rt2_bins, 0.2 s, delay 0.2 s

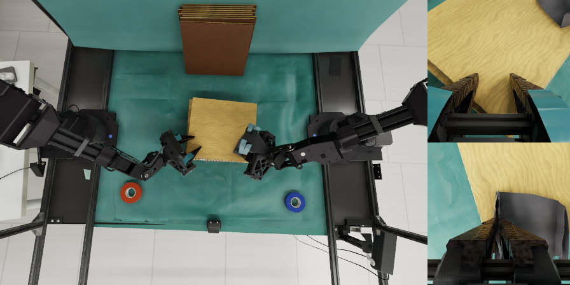R -83 -107 96, 10 47 -88, 92 -38 -10, 3. L -40 65 89, 50 -72 -48, -82 -57 0, 38. Camera -162 16 794, 17 -2 -98, 0 -100 2

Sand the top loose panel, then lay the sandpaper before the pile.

0 115 130 130 126 122 127 255 132 126 128 128 128 127 101
